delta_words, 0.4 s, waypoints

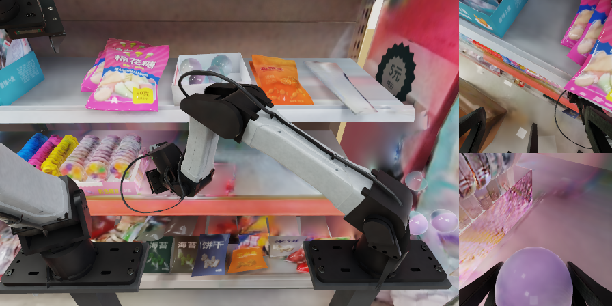R -207 565 644, -46 50 73, 85 0 53, 61. L -343 133 460, -31 79 53, 86 0 51, 98. Camera 598, 0 60 80, 100 -1 0

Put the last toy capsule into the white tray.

R left 3 up 20 near 16 cw 1 close 5 L right 0 tipaway 0 open 1
